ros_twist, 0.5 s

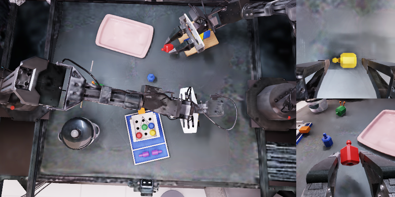R 197 -66 65, -44 86 -24, 90 42 -14, 31. L -39 -169 24, 4 -49 -87, -100 -9 0, 63. Camera -104 4 708, 15 1 -99, 4 -100 0

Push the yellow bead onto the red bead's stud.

right_twist: {linear: {x: 0.000, y: 0.000, z: 0.000}, angular: {x: 0.00, y: 0.00, z: 0.00}}
right_gripper: {position: 0.023}
left_twist: {linear: {x: 0.003, y: -0.001, z: -0.001}, angular: {x: 0.00, y: 0.00, z: 0.01}}
left_gripper: {position: 0.029}
